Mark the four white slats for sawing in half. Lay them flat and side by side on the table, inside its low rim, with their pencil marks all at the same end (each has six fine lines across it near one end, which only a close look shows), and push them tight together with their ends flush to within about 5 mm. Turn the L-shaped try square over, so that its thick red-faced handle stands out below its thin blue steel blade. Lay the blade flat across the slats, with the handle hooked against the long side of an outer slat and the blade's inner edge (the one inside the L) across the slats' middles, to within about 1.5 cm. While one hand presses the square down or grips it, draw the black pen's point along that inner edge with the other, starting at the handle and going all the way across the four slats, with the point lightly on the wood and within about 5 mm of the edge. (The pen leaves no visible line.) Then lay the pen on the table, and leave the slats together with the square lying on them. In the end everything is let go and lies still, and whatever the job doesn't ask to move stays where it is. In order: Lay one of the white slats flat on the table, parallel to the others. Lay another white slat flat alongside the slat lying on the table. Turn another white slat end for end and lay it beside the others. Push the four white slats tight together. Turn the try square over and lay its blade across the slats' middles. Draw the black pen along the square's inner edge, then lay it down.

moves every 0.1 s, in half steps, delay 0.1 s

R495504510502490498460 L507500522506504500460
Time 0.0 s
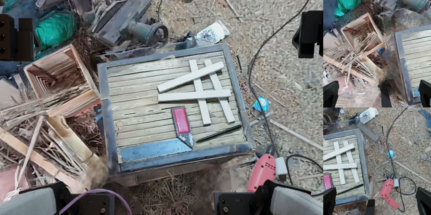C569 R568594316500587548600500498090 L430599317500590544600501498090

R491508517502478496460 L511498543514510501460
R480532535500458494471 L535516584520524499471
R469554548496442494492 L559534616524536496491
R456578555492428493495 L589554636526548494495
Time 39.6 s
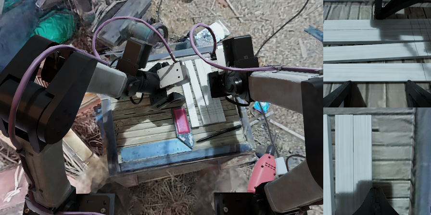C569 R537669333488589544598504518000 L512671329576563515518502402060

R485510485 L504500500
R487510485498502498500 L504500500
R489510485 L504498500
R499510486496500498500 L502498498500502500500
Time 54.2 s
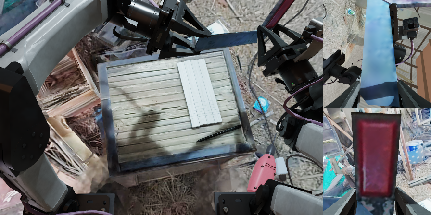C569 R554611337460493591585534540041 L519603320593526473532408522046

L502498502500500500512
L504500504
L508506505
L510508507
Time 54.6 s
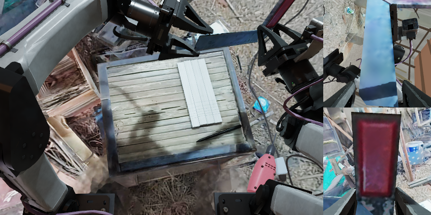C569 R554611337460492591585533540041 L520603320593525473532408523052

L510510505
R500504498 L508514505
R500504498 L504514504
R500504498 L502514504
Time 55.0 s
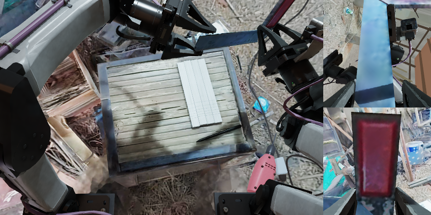C569 R554611337460492591585533540041 L521603321593525473531408522052

L500514504
L500514502
L500514502
L500514502
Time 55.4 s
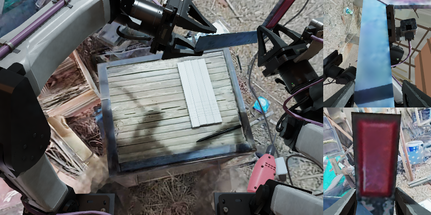C569 R554612337460493591585533540041 L521603321593525473531408522052

L500512502
L500510504
L500510504
L500508502
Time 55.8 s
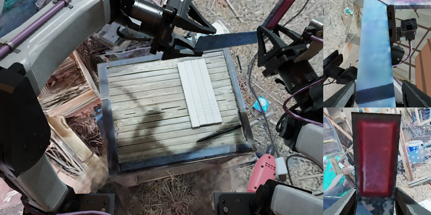C569 R554612337460493591585533540041 L521603321593525473531407522052

L500508502
L500506502
L500506502
L500504500
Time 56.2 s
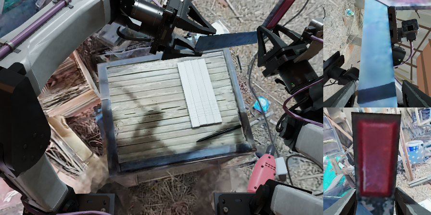C569 R554612336460493591585534540041 L521604321593526474532407521052

hold
hold
hold
L500498500498500500460
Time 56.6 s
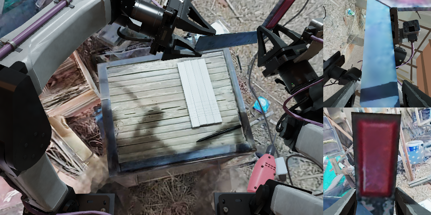C569 R554611336460493591585534540041 L521605321593526473532408521052

L500498500498500500460
L500498500498500500461
L500498500498500500461
L500498500498500500461
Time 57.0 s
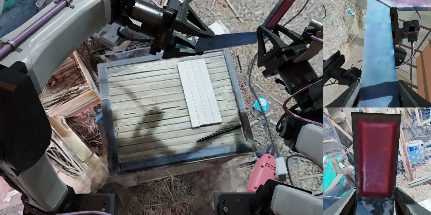C569 R554612336460493591585533540041 L521605321593526473532408522040

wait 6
R500498502500500500514
R500498502500500500512
R498500494500496500511
R495508490498492500500 L502492502506502496490
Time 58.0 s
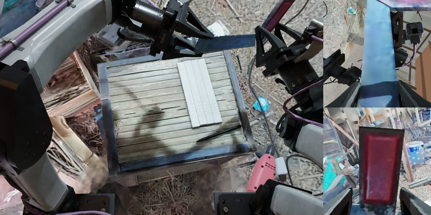C569 R554610336460491591585533541053 L521606321592527473534410526040

R502522462492490501500 L502484502508502493490
R508530436488488501500 L502486502508502493490
R538558432472504506500 L502486502510502493490
R565588448455520511500 L502486502508502495490
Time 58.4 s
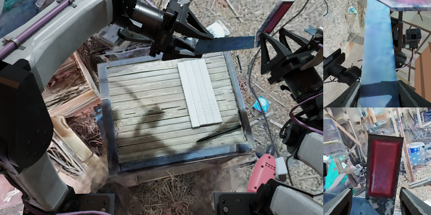C569 R557610329459491591585532542053 L521606321592527473534410526040

R571620481433534514500 L500488500510502495490
R570642503417540513500 L500492498510502495490
R556648500403540506500 L494508500526508498490
R551640489398538497500 L486526499544514503490
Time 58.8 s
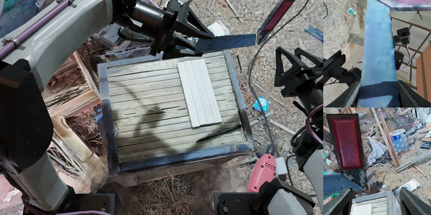C569 R569620328477515596589544515053 L521606321592527473533408520040

R535638450389532487500 L479556515568520508490
R524640415381526482500 L474586530585522516490
R512628371375516476500 L465612544595524520490
R503614336372506472500 L459622549603524523490
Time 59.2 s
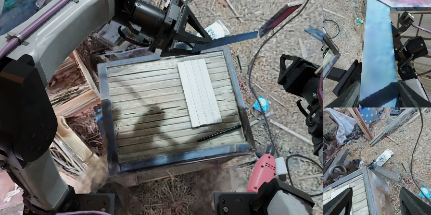C569 R574632324494556582592536482053 L519613324589538476534408480040

R493582325379502476500 L457622551607526523490
R485552327389502483500 L459624551609526523490
R465540365409512506500 L458618553611526523490
R448536404428524523500 L460608558615526521490
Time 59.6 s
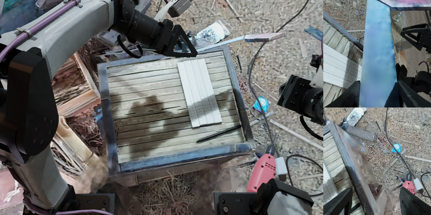C569 R572637306502588547593516466053 L513634331582557489535437431040

R430550435437538540500 L460592562619526520490
R423558453441550548500 L460576564623526518490
R418556461443558548500 L462566554613520515490
R416550465443564546500 L465560546599516512490
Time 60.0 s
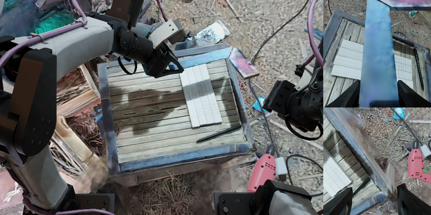C569 R561645303490596525579523444053 L507651334576564508526480406040

R410542464439566542500 L477554521572508509490
R410540460435570538500 L486548501550502507490
R413538454432570530500 L495542480528498504490
R415538446428572523500 L500538468516498503490
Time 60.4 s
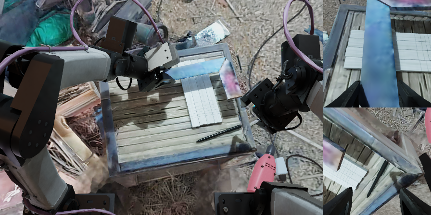C569 R550651302478597509558520421053 L504661333575564517523499403040

R421540449433560516500 L504524472510498503490
R429544455439550510500 L501514480506496502490
R444546462454534505500 L496502494504494500490
R460546469464520502500 L494500500504492500490
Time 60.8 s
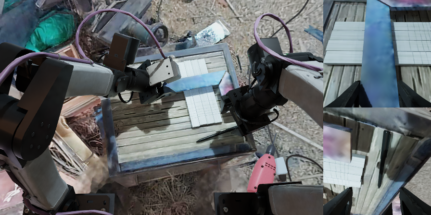C569 R538659299472595491536502407053 L505665328575564517520502402040

R476534468472510500500 L494498502502492502490
R488528461474504498500 L492498499502492502490
R495518458476502498500 L492498499500494502490
R499514454476500498500 L492498497500494502490
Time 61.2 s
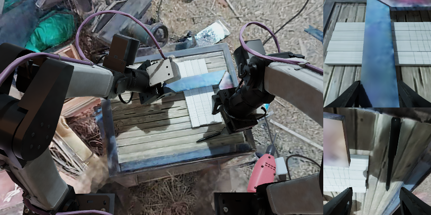C569 R535662301470595491531500405053 L505665328575564518520503402040

R501512450476498498500 L494498500500494502490
R501512448474498496500 L496496500
R501512448474498496500
R501510450474496496500
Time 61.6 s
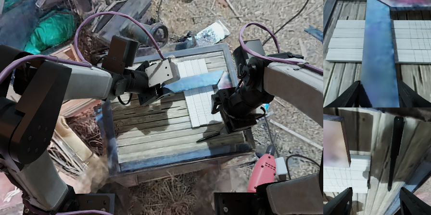C569 R535663300470595489531499405053 L504665328574565520523504403040

R503508452476498496500
R505502460482498499500
R504500472488498499500
R503498484492498499500
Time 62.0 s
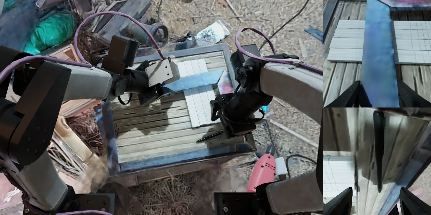C569 R535664295471594481531491406053 L504665328574565520523503403040

R500498494
hold
hold
R500498506
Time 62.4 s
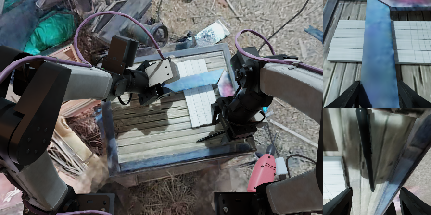C569 R535664294472594479531488406053 L504665328574565520523503403040

R500498506
R500498506
R500500506
R500498506
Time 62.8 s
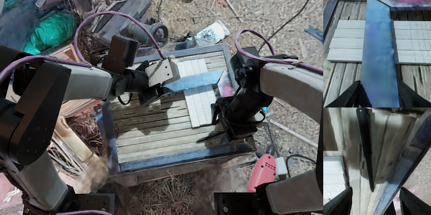C569 R535664294471594479532489406053 L504665328574565520523503403040

R500498506
R500498506
R500500504
hold
hold
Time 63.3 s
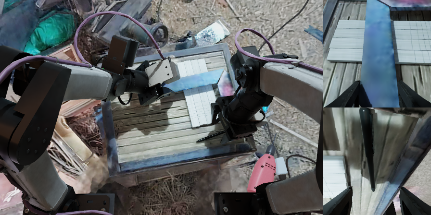C569 R535664294471594479532489406053 L504665328574565520523503403040

hold
R500502506502500500474 L500502500
R501504508504498500474 L500504502502502498490
R501512512506498500486 L500512504
R501520516506498500500 L498520504
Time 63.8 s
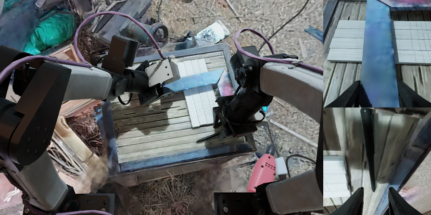C569 R535664295471594480533490406027 L505665328574564520523504403040

R501530514 L496530502
R501536508 L496540498
R504534500500500500500 L494544494494504502490
R505532490 L495542492494504502490
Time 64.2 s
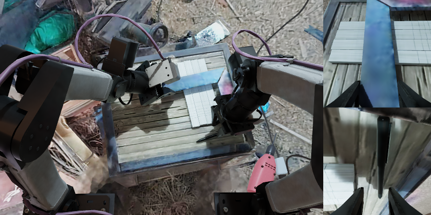C569 R535668297471594481534492406027 L505667328574564521523506403040

R505524488496500498500 L492532493494504500490
R505516488 L490526493
R505510492 L486522493
R505508492 L483522491494502500490
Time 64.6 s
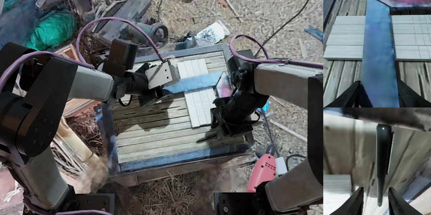C569 R535670296471594480534491406027 L504668328574564521522506403040

R505506492 L485520491494502500490
R505506490 L487520491494502500490
R505506490 L493516492494502500490
R505506492 L495516492494502500490
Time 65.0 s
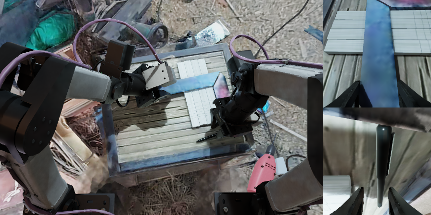C569 R535671296471594480534491406027 L502669328574564521523506403040

R505504492 L497516492494502500490
R504504494 L497516492494502500490
R503504492 L497514492494502500490
R503504492 L496514494
R503504492 L496512494
